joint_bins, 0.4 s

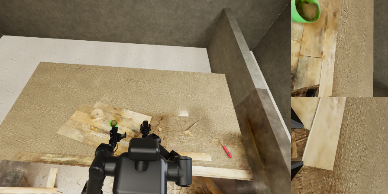R joints -17 -5 50 -67 -39 10 -40, 481 3 23, 79 4 -61, 5 -100 0, 57. L joints 33 14 2 -135 12 42 0, 353 229 153, 80 -12 -59, -14 -99 1, 107. Camera -118 -14 1475, 54 2 -84, 7 -100 2

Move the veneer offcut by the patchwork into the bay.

138 125 121 93 112 150 90 135 128 128 128 128 128 128 128 255
